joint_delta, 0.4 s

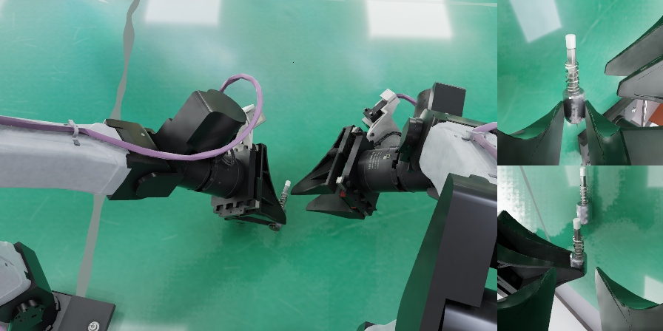R joints -5 85 46 -43 -49 9, 229 -117 107, 17 75 -64, -9 -64 -76, 38. L joints -45 85 38 1 16 -55, 198 -74 83, 29 -67 -68, -6 -73 69, 21. Camera -93 -99 702, 51 11 -86, 21 -98 0

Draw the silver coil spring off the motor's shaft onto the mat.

R502498499502492502501 L501496504504508501488
